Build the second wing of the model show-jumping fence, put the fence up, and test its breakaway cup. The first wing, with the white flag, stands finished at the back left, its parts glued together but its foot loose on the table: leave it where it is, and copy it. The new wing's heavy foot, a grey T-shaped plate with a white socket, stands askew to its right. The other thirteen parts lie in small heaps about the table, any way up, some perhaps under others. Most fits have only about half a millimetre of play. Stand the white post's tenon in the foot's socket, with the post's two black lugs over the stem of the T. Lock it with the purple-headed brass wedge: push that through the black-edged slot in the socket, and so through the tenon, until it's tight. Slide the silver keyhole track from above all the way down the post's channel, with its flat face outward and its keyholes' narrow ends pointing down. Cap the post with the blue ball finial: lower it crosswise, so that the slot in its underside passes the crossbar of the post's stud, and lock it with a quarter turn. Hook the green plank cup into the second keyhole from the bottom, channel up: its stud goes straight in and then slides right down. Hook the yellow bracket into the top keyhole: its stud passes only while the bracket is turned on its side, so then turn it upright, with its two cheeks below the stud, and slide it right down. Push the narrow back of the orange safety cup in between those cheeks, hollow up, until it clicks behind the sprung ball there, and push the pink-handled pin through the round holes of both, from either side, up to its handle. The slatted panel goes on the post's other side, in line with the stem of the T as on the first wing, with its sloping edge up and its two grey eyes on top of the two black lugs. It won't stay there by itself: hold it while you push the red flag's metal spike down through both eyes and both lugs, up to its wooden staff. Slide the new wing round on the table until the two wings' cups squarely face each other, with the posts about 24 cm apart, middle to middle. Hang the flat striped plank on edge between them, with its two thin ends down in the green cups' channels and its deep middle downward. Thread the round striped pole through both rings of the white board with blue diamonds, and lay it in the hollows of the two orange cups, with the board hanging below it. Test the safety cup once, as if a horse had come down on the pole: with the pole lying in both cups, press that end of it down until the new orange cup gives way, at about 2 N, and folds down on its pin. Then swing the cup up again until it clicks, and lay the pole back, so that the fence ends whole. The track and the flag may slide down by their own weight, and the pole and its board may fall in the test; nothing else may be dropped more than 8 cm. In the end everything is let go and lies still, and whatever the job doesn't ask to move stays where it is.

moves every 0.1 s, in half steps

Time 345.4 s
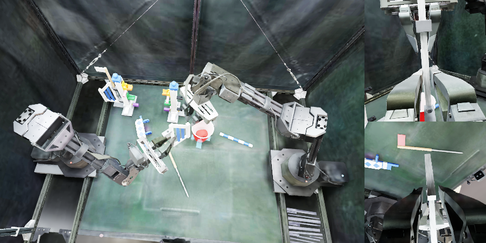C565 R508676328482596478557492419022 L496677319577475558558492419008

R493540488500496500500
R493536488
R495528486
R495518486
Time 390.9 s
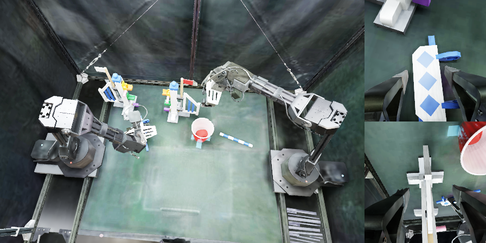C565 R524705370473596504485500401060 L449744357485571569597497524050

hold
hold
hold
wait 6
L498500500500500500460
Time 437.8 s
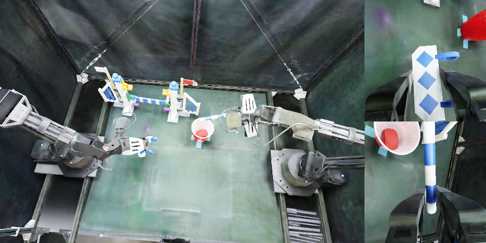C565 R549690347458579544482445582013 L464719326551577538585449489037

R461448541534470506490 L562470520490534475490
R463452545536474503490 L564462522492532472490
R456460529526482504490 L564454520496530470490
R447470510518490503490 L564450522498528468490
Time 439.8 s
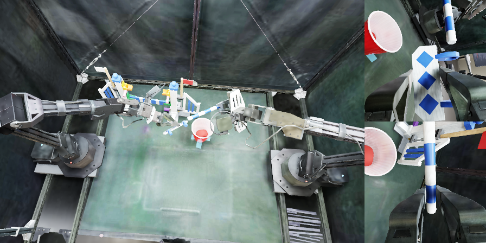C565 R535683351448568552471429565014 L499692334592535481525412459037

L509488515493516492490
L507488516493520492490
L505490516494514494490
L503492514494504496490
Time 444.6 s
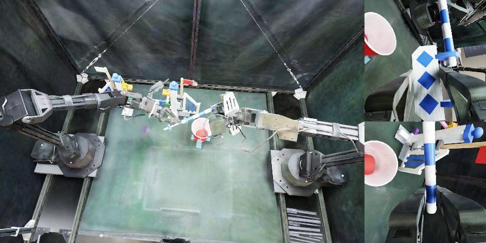C565 R528682347448568551470429564013 L500690336591531472518410461037

R457498481
R471500486
R477500490
R477500490
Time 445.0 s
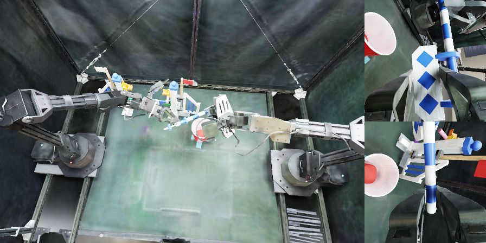C565 R523682345448568551469429564013 L500690336591531472518410461037

R477500488
R481498489
R490496495
R492498495
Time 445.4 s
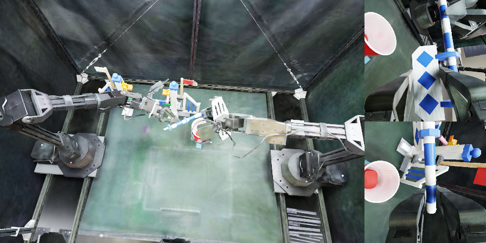C565 R519682343448568551469429564013 L500690336591531472518410461037

R490500495
R485498493
R485498493
R492498497
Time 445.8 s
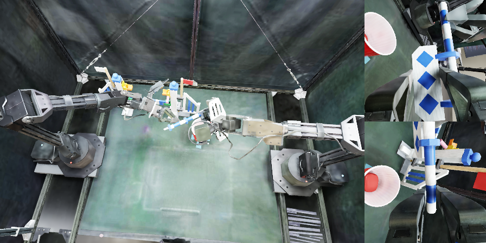C565 R517682342448568551469429564013 L500690336591531472518410461037

R496496498
hold
hold
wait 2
R494500496
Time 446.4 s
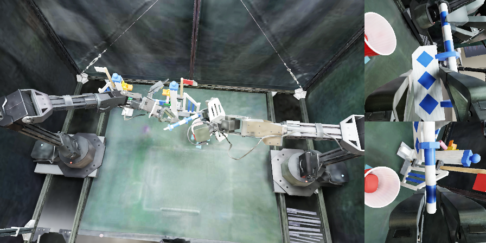C565 R516682342448568551469429564013 L500690336591531472518410461037

R485500491
R479498489
R479498489
R487500493
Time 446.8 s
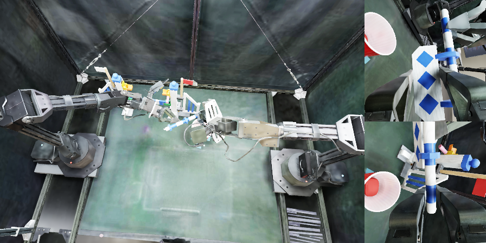C565 R514682340448568551469429563013 L500690336591531472518410461037

R487500493
R485500493
R485500491
R490500495
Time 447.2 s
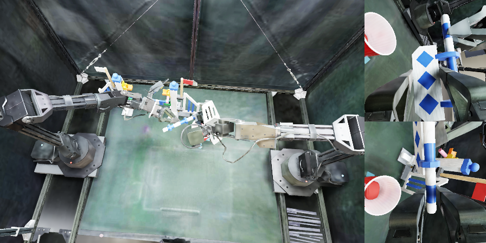C565 R511682339448568551469429563014 L500690336591531472518410461037

R496500498
hold
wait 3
L500500500502500500514
L500500500502502500508
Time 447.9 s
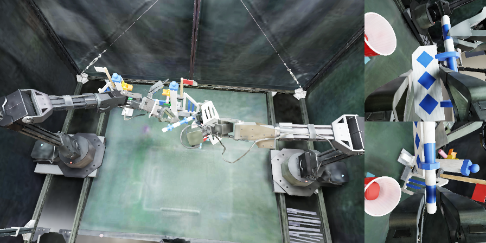C565 R511682339448568551469429563014 L500690336591531472518410461042

L500500502500500500506
hold
hold
hold
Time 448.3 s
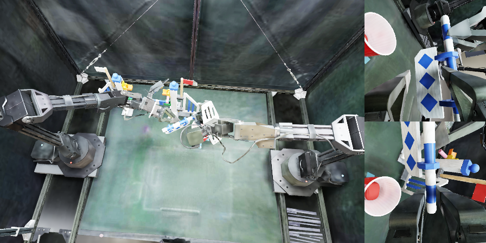C565 R511682339448568551469429563014 L500690336591531472518410460045

hold
L496500502
L490496503
L482494505
L474494508
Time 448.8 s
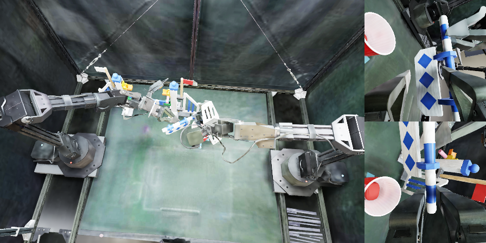C565 R511682339448568551469429563014 L499689337591530471517410460045

L469494510
L467496508
L466496506
L466498506
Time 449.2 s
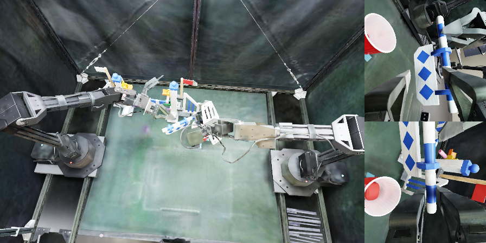C565 R511682339448568551469429563014 L494687338591530471517410460045

L457482515504502502500
L445466522510506503500
L452474535522510504516
L469486538532516506516
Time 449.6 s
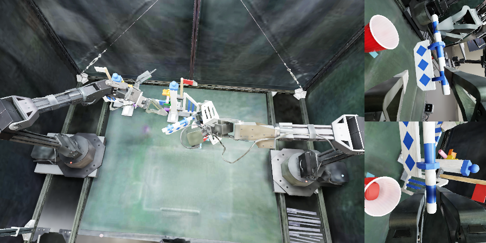C565 R511682339448568551469429563014 L487683342589534470516414452055

L479502544537520509509
L483508545539522511500
L482514551537520511500
L480512552537522511500
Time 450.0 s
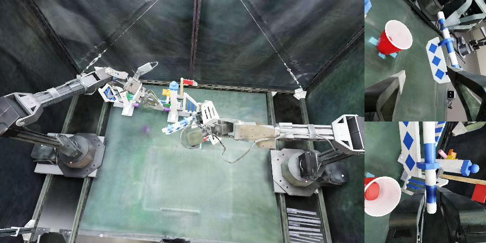C565 R511682339448568551469429563013 L484683350583545467513428432060

L476508556537520509500
L474504556539520509500
L470502558539520509500
L468500556537520511500
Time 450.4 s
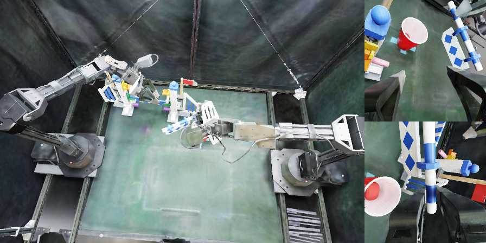C565 R511682339448568551469429563013 L479684359575557468505446416060

R485476513504506504490 L468498554535518512500
R472454528513512507490 L470496552533518510500
R472454528513512507490 L477498540525512506500
R463472537514512505490 L479498538523510506500
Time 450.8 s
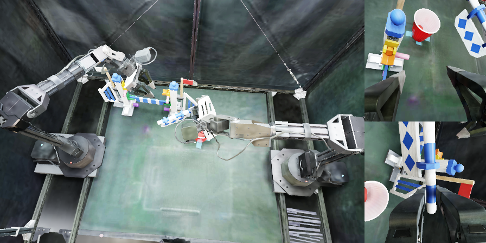C565 R507676344449563558475424561013 L474683366569566471498462408060

R449488544516514505490 L479498538523510506500
R442496554519518507490 L477498542525512506500
R440500558521518507490 L475498542525512508500
R440504558523518506490 L475496544525512508500
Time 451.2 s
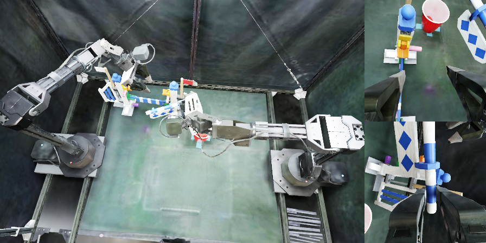C565 R496676352452555569483418554013 L470682372564573476491476403060

R444502560523520506490 L477496542525512506500
R446506562527522506490 L473494544527514508500
R444506562528524506490 L471494548529516508500
R457506549524520504490 L475496540523512506500
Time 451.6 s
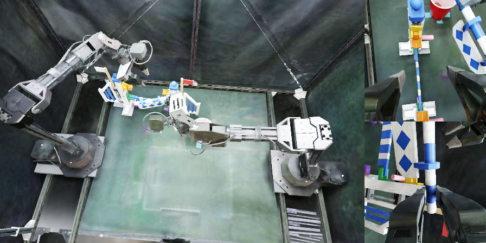C565 R485680360460543581491410543013 L466681379559579482482491402060

R459506543526522504490 L479496538521510507500
R455508541530526506490 L478494536521510507500
R456516531534528506490 L486496525514506505500
R461518519536528503490 L491498515506500502500
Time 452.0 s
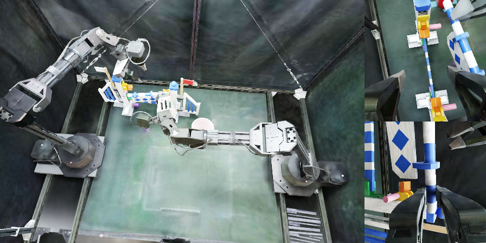C565 R478685368473528592498404528013 L463681383555582487476500403060

R468518502538528503490 L497500508
R475520490538528501490 L498500506
R486522501534524502490 L498500506
R493518517528520502490 L498500504
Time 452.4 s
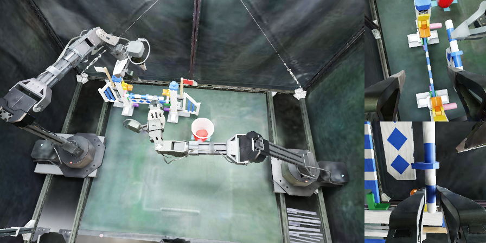C565 R473694368487509599499400509013 L463681384555582487476500403060

R502502522520514503490
R508488531512510503490
R513478541506506504490
R513478545504504504490
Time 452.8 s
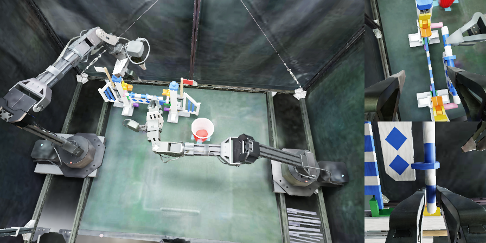C565 R472697372490504599499400503013 L463681384555582488477501403060

R513476541504504504490
R510476533
R510478523
R510478521
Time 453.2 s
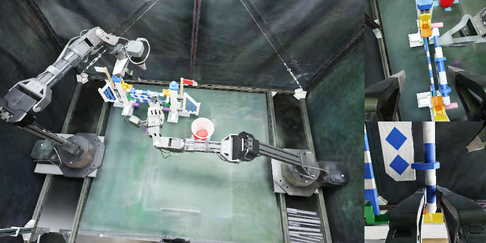C565 R473697376491503600499400503013 L463681384555582488477501403060

R510476521
R512478525
R512476529
R514478527502504504490
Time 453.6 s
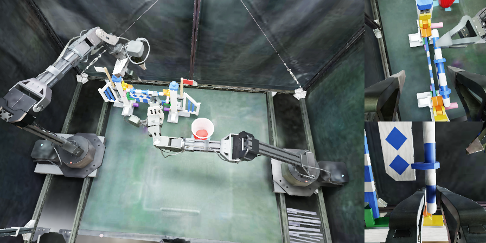C565 R472697376489503599499400503013 L463681384555582488477501403060

R516478525502506502490
R516476525502506504490
R516480525502506502490
R516478525502506504490
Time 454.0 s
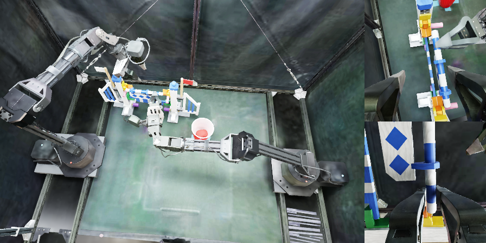C565 R472697377489503599499400503013 L463681384555582488477501403060

R518478525502506502490
R516478523502506502490
R516480523502504502490
R516480521
R509484511
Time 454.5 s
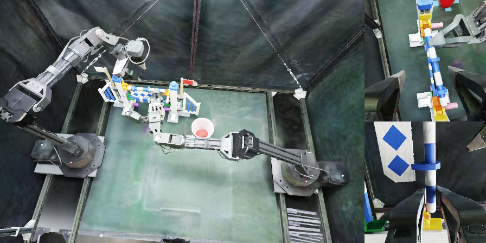C565 R474696381492502600499400502014 L463681384555582488477501403060

R502490500
R491486481
R488488477
R488492479
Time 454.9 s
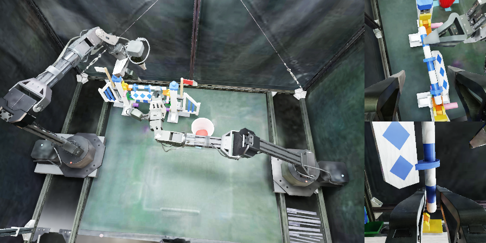C565 R475696382493502600499400502013 L463681384555582488477501403060

R493494484
R493496486
R495504490
R495508492
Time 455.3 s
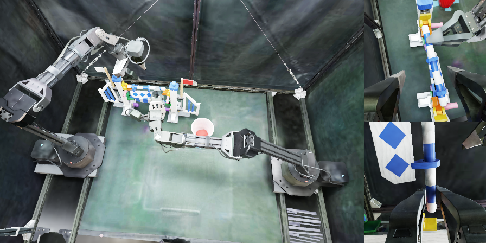C565 R475694381492502600500400502013 L463681384555582488477501403060

R498508496
R498506498
R498506500
hold
hold
R500504500
R500504500
R498504500
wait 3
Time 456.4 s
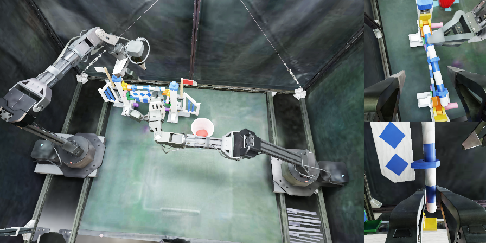C565 R474694380491502600500400502013 L463681384555582488477501403060

hold
R500506500
R500508500
R500506500
R500510502500504500490
R502512504500506502490
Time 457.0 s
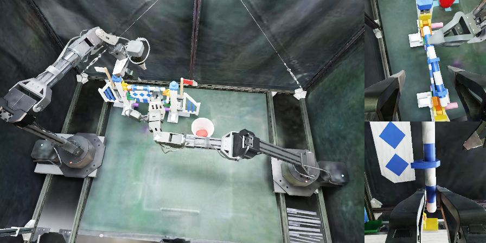C565 R474695380492502600500400502013 L463681384555582488477501403060

R504510506500508502490
R502506506500508504490
R502504506500506502490
R502498504
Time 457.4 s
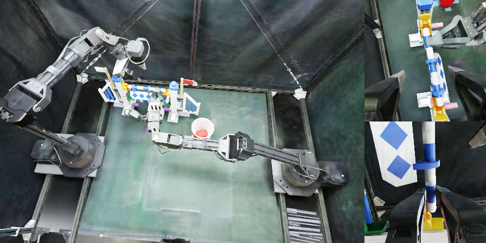C565 R474696381496501600501400502013 L463681384555582488477501403060

R504496504
R504496504
R504494504
R502496504
R502496504
R502498504
R502496502
R502496502
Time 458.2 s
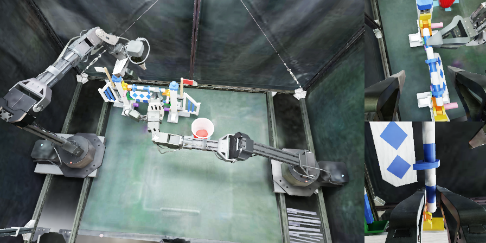C565 R474697381496502600501400502013 L463681384555582488477501403060

R500496500
R500494502
R500492500
R500494500
R500496500
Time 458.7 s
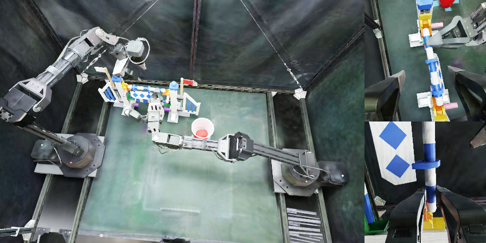C565 R474697381496502600501400502013 L463681384555582488477501403060

R502500500
hold
R502504500
hold
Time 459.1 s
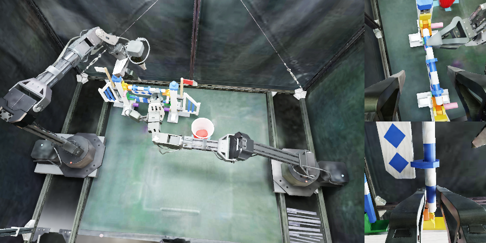C565 R475698381496501600501400501013 L463681384555582488477501403060

R502496502
R500498500500500500514
R500498502500500502514
R500496500500500502512
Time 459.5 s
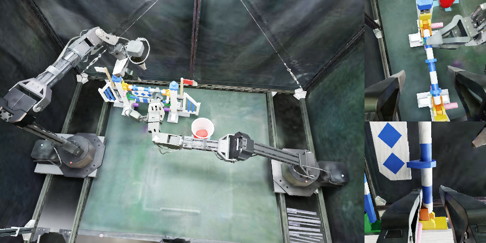C565 R475698381496501600501400501025 L463681384555582488477501403060

hold
hold
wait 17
R500502500500500500508
R500508500498500500508
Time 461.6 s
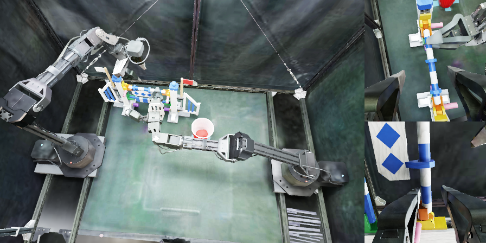C565 R475697381496501600502400501031 L463681384555582488477501403060

R500506496500500500505
R501506490
R501506480
R500506474
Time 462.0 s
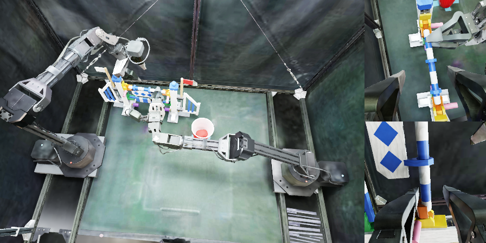C565 R476697380497501600503400501034 L463681384555582488477501403060

R498510466
R495510460
R495510460 L506500498500498504500
R497510462 L510496493498494506500
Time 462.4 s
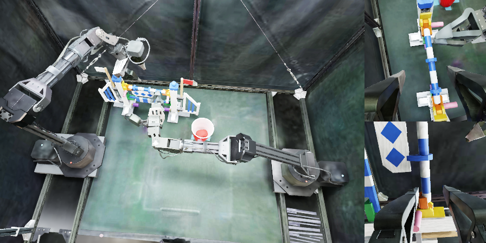C565 R475697375497501600503400501034 L462681384554583488479500402060

R499502454 L529520484501494510470
R500490446 L544538477503494510470
R500486438 L552558472503494510481
R499492452 L535546481501496508500
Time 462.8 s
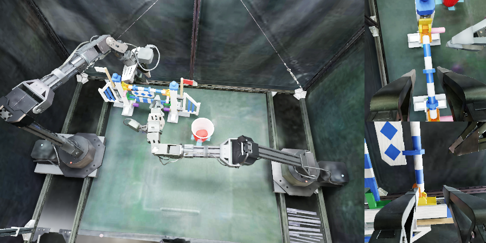C565 R475694368497501600503400501034 L469686381551586491482500402030

R498498450498498496527 L525540486
R500498448498498496527 L517540491
R502496444500500496516 L519538491500498504500
R500498442 L519534489
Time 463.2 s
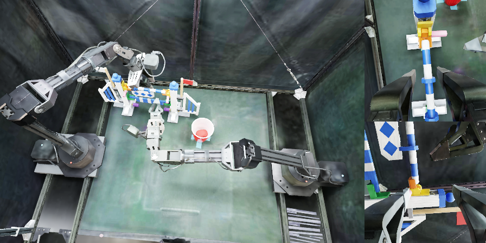C565 R476692360497501600504400501060 L472692380549587493484501401030

R499504458 L513526491
R500502466 L508518493
R500504474500498494500 L504510498
R502502476 L504508496
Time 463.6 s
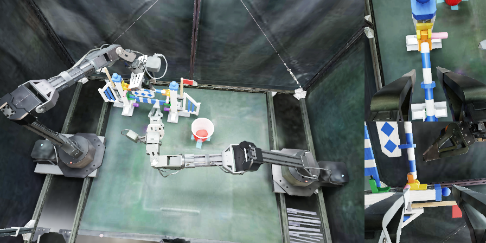C565 R476690356497501600504400501060 L473694379549587493484501401030

R500504474 L502506496
R500506474 L502506496
R500508472 L502506496
R500508474 L502506496
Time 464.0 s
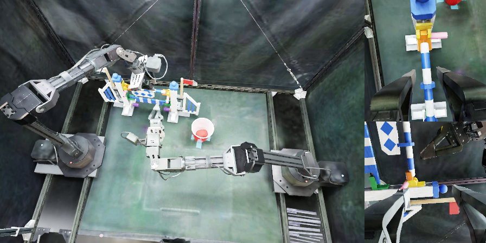C565 R476689353497501600504400501060 L473694379549587493484501401030

R499510480 L502504498
R497510484
R497512490
R499512492
R497512492
R497512492
R499510492
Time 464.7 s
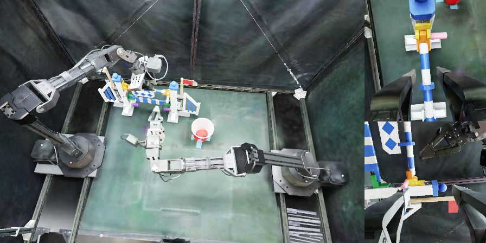C565 R476690351497501600503400501060 L474695379548587492484500401029

R500508494
R498504494
hold
hold
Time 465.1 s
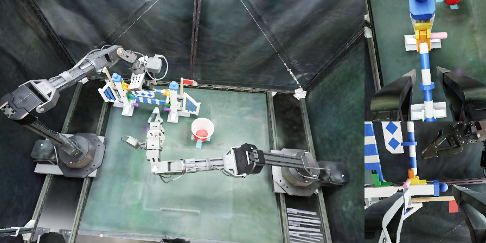C565 R476691350496501600501400501060 L474695379548587492484500401029

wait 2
L504508500
L510516499
L514522497
L514524497
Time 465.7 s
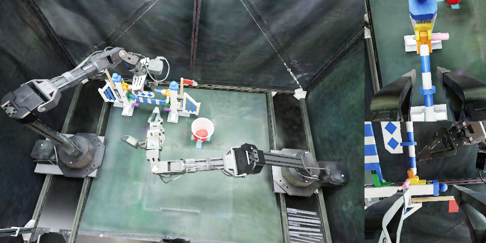C565 R476690350496501600502400501060 L475698379548587493484500401029

L514520497
L512518497502500500500
L510514499
R500506500 L510512499
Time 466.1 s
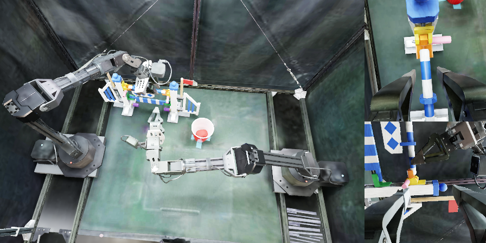C565 R476690350496501600502400501060 L477701378548587493484501401029

L508514497
R500504500 L504510500
L504508500
L502504502
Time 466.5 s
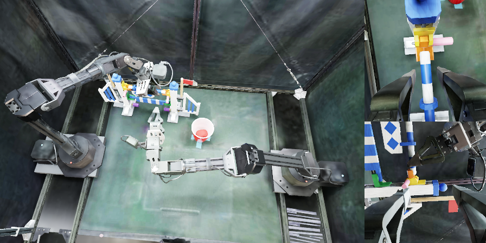C565 R476690350496501600502400501060 L478703378548588494484501401029

hold
hold
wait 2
L502498498500502500494
L502500498500502500494
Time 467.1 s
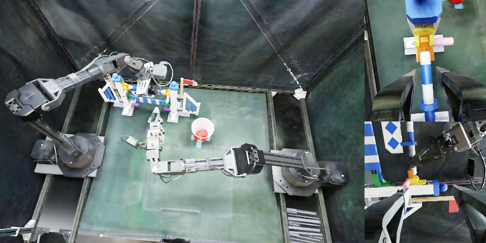C565 R476690350496501600501400501060 L478703378548588493484501401026

hold
hold
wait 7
L500498500
L500496500
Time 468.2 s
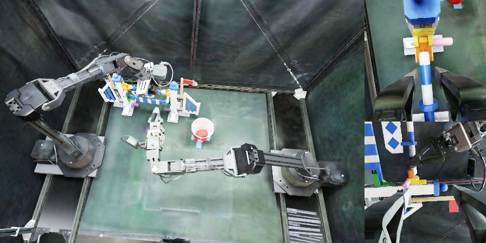C565 R476690350496501600501400501060 L478703378548588493483501401024

L500496500500500500476
L500496502500500500476
L500496502500500500487
L502498502500500500487
